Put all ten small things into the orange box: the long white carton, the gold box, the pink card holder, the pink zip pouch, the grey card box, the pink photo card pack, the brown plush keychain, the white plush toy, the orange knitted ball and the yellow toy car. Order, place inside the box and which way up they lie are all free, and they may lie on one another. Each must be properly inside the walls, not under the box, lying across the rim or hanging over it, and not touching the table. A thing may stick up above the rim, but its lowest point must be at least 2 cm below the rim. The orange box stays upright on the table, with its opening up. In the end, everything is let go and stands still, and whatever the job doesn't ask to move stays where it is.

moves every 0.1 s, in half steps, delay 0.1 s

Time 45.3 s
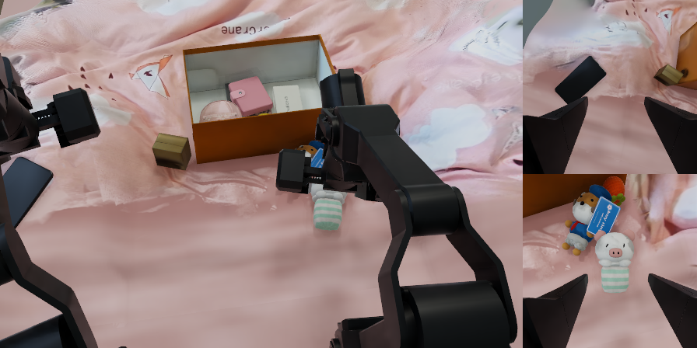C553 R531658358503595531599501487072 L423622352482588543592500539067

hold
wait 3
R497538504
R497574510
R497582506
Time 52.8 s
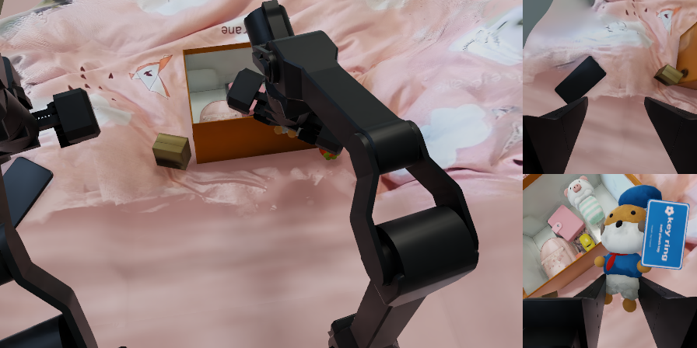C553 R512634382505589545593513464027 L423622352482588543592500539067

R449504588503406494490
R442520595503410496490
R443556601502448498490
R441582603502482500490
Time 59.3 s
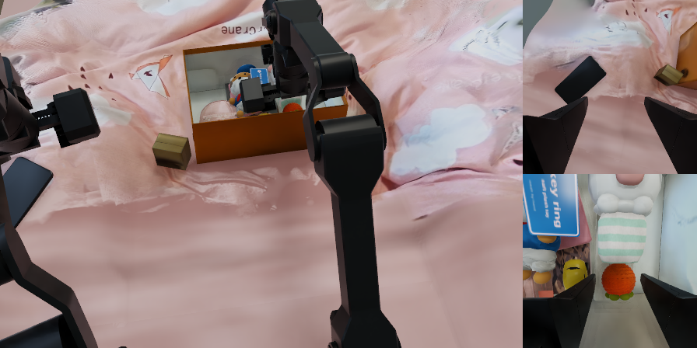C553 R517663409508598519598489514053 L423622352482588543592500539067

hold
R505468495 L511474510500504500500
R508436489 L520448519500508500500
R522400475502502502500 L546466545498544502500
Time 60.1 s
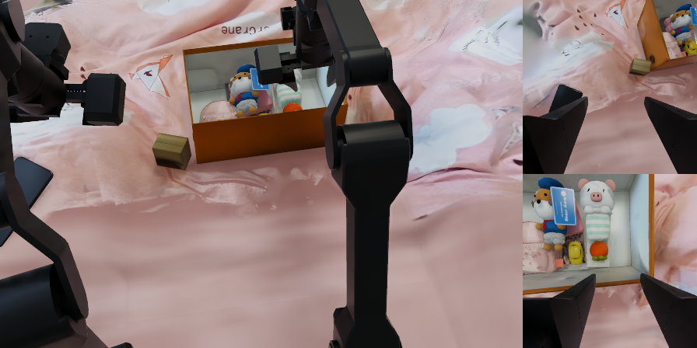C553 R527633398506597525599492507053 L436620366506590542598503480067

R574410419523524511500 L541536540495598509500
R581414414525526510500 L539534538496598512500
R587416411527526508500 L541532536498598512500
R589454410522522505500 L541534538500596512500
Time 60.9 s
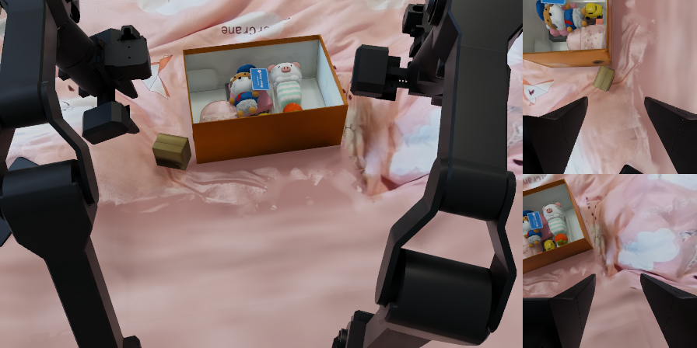C553 R555618370508588547598501482053 L454639383532594510501511401067

R500514500 L540598546503542505500
L524578530502520502500
L517564521500508500500
L509534509
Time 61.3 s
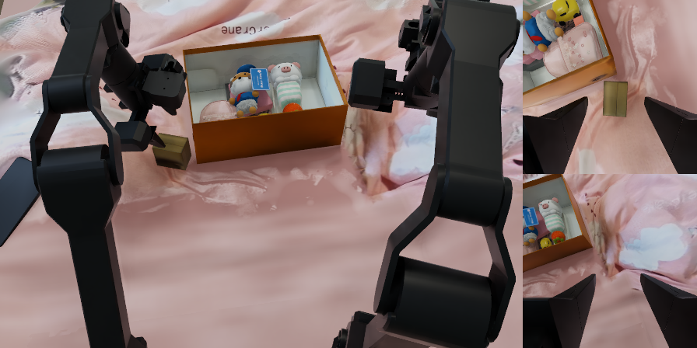C553 R555620370508588547598501482053 L460656390532595505480512403067

L501512504
hold
hold
hold
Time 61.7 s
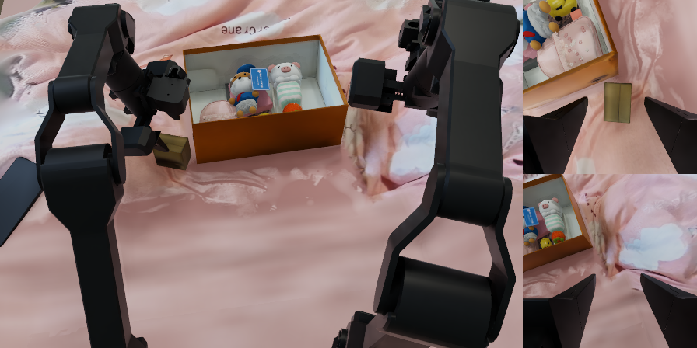C553 R555620370508588547598501482053 L460658390532595505481511403067

hold
L495528503502500500500
L493556505504498499500
L495562503
L498550502
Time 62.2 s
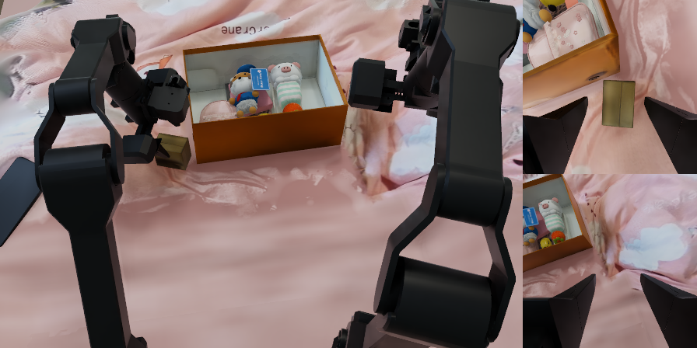C553 R555620370508588547598501482053 L459666391533594507482514403067

L500524502500500500460
L500508500500500500460
L500500502500500500462
L500500500500500500478
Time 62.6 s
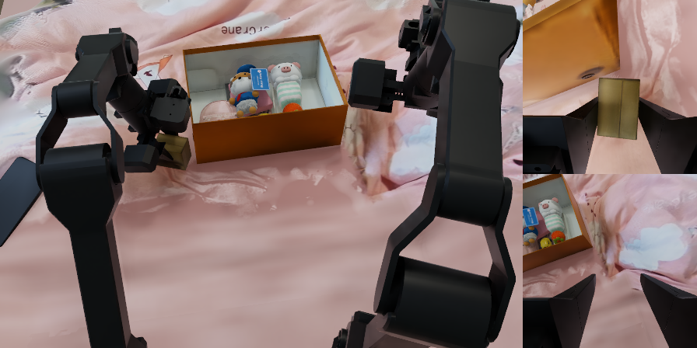C553 R555620370508588547598501482053 L459669391533594507482513403036

L500500500500500500479
L500500500500500500479
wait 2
L494468497
L489436492
L481394489508500501490
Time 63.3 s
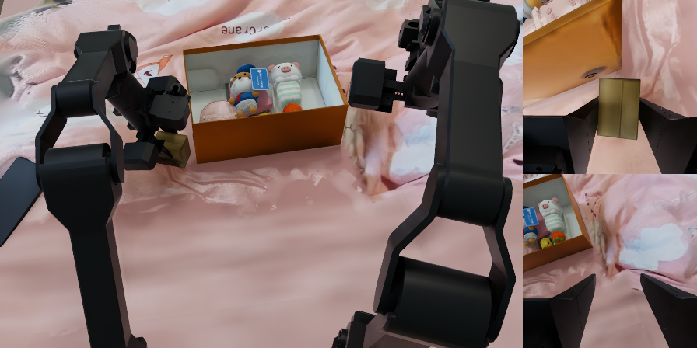C553 R555620370508588547598501482053 L458666391533594507482514403036

L478368487516500502490
L517360506516488500490
L559360524513476496490
L565410525505446491490
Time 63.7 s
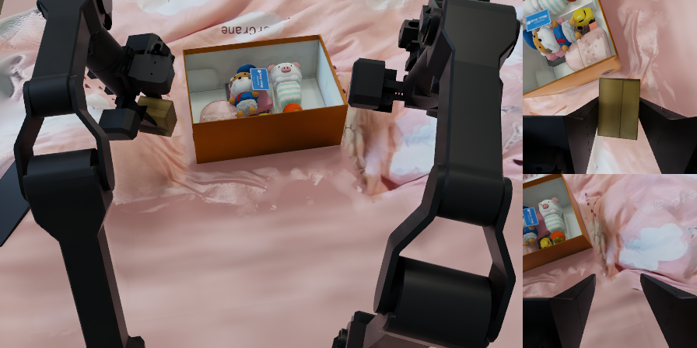C553 R555620370508588547598501482053 L461637392532593518489522403036

L546458521500424488490
L526494514494418487490
L520496513495424489490
L521496511495426491490
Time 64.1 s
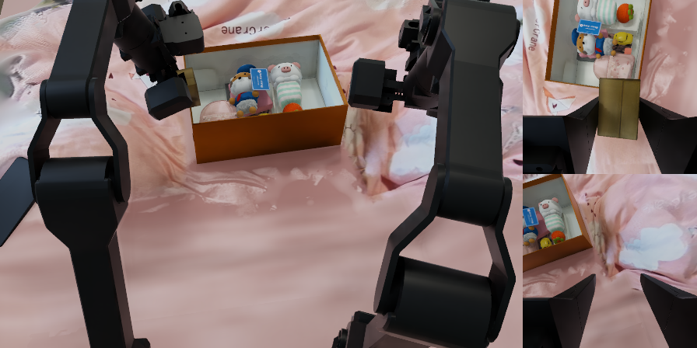C553 R555620370508588547598501482053 L469631395525591532541520411036

L521502511493424491490
L522506513493416491490
L522508513493410493490
L526512514493406493490
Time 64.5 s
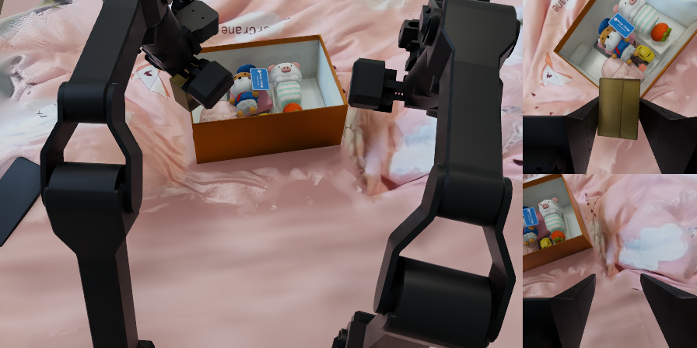C553 R555620370508588547598501482053 L473632397509592537584513447036

L526516514495406493490
L538534519497406494490
L549550525499406494490
L540576520498440498490
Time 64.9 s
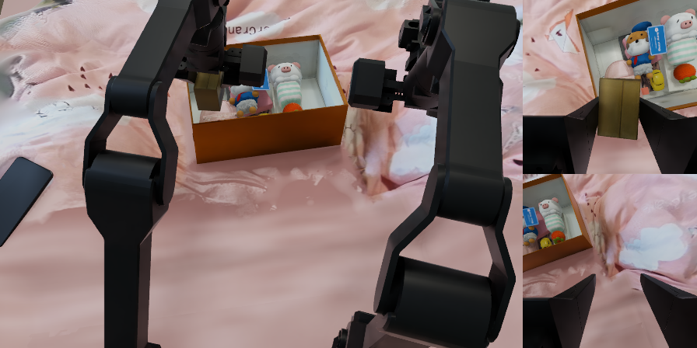C553 R555620370508588547598501482053 L481639401488594533599509509036

L523594511496474499490
L505582507496496501490
L501560504
L500528502500498500517
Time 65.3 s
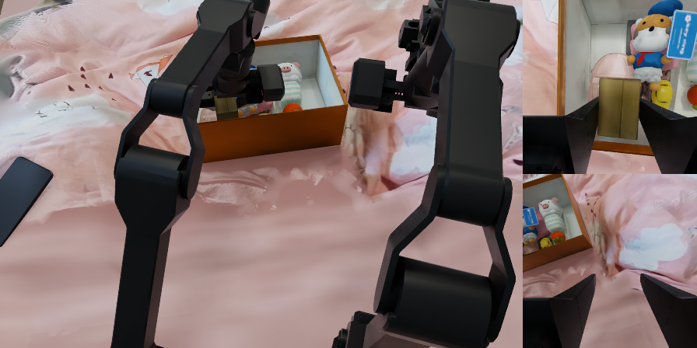C553 R555620370508588547598501482053 L484655402485595529597510520036

L500510502500498500517
L500498502502500500514
hold
hold
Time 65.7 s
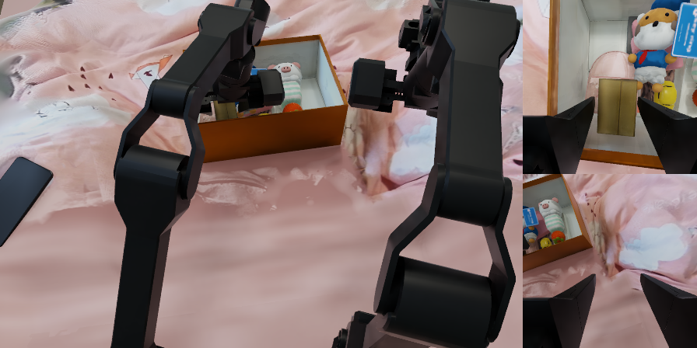C553 R555620370508588547598501482053 L484656402485594530597509521050

hold
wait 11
L501470496
L501442494
L506404485517522494500
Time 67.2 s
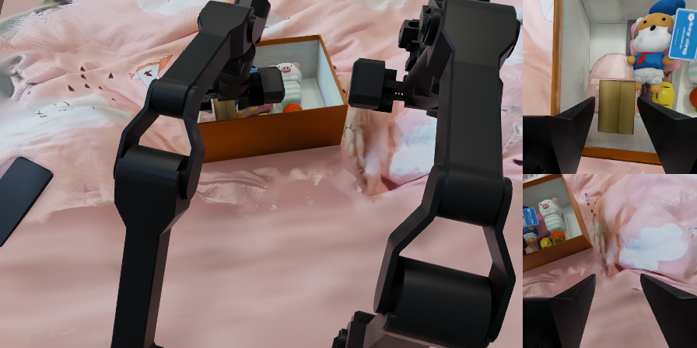C553 R555620370508588547598501482053 L484653402485594530597509521050

L511384477536540491500
L514396474542550490500
L516412474538548487500
L509438481521530491500
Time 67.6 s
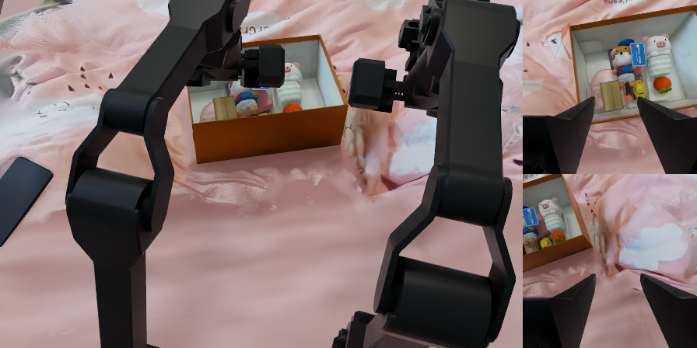C553 R555620370508588547598501482053 L486630397504584554600501492050

L505452493506512497500
L500474498
L500492498
hold
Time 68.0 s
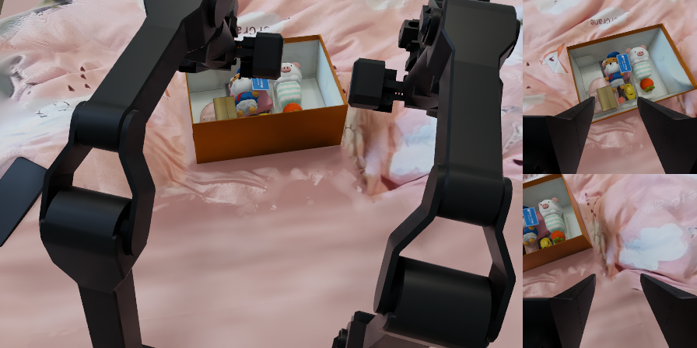C553 R555620370508588547598501482053 L487624396509582556599499486050

hold
hold
hold
hold
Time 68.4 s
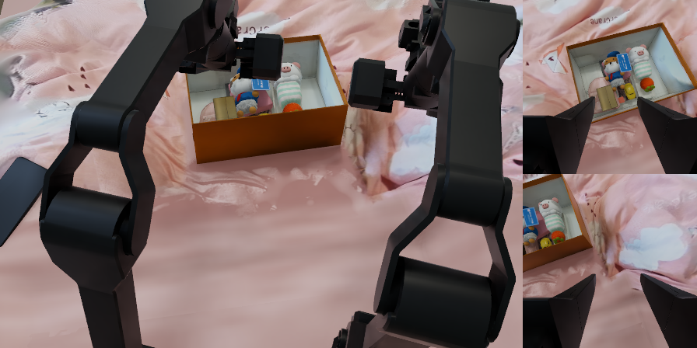C553 R555620370508588547598501482053 L487624396509582556599499486050

hold
hold
hold
hold
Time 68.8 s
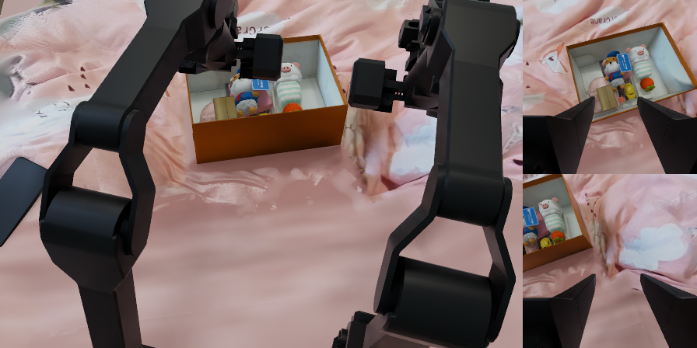C553 R555620370508588547598501482053 L487624396509582556599499486050

hold
hold
hold
hold
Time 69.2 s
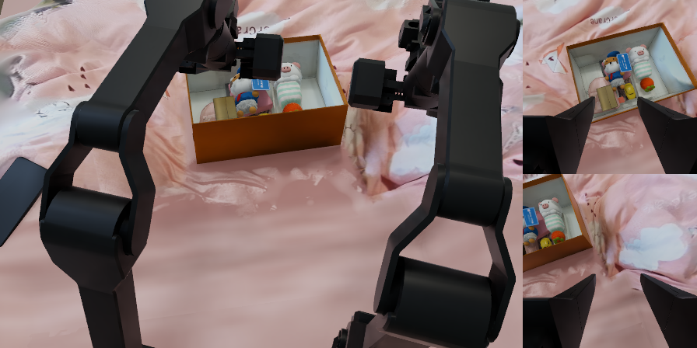C553 R555620370508588547598501482053 L487624396509582556599499486050

hold
hold
hold
hold
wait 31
done
